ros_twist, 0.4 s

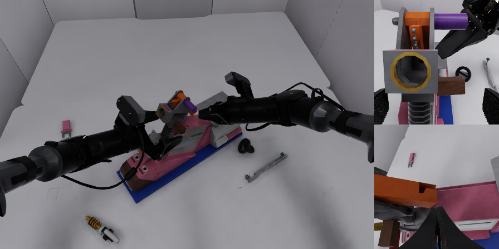R 452 -44 185, 41 77 -48, 39 -63 -67, 0. L 408 55 194, 50 -80 -33, -85 -53 0, 89. Camera 7 37 688, 63 -5 -77, -8 -100 0

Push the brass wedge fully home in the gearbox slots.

right_twist: {linear: {x: 0.000, y: 0.000, z: 0.000}, angular: {x: 0.00, y: 0.00, z: 0.00}}
right_gripper: {position: 0.000}
left_twist: {linear: {x: 0.013, y: -0.022, z: -0.009}, angular: {x: 0.00, y: 0.00, z: 0.00}}
left_gripper: {position: 0.090}
